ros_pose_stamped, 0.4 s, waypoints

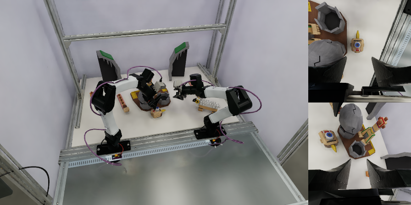R 275 -133 138, 51 78 -38, 81 -28 51, 49. L 209 30 131, 8 -55 -83, -97 -23 6, 83. Camera -687 178 999, 72 -13 -69, -18 -98 0
right_pose: {position: {x: 0.2748, y: -0.1329, z: 0.1379}, orientation: {x: -0.586, y: -0.587, z: -0.547, w: 0.114}}
right_gripper: {position: 0.0494}
left_pose: {position: {x: 0.2089, y: 0.0301, z: 0.1315}, orientation: {x: 0.756, y: -0.585, z: 0.212, w: 0.201}}
left_gripper: {position: 0.0834}

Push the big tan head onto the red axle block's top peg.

right_pose: {position: {x: 0.3060, y: -0.1533, z: 0.1902}, orientation: {x: -0.600, y: -0.466, z: -0.603, w: 0.241}}
right_gripper: {position: 0.0502}
left_pose: {position: {x: 0.2188, y: 0.0080, z: 0.1560}, orientation: {x: 0.761, y: -0.619, z: 0.153, w: 0.120}}
left_gripper: {position: 0.0840}
